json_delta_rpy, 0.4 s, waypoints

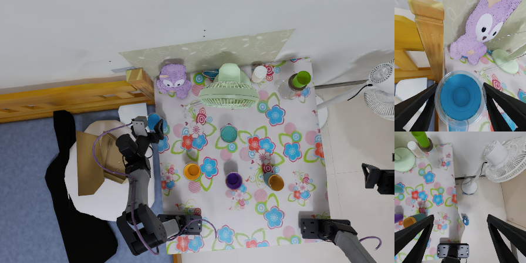R 276 -352 317, 50 -1 -87, 1 -100 2, 90. L 442 420 108, 83 -22 -51, -9 -96 28, 77. Camera 329 162 1057, 7 7 -99, 1 -100 -7

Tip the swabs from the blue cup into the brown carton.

{"left": {"position": {"x": 34.4, "y": -31.0, "z": 14.3}, "rotation": {"roll": 14.4, "pitch": -2.1, "yaw": -2.3}, "grip": 0.84}}
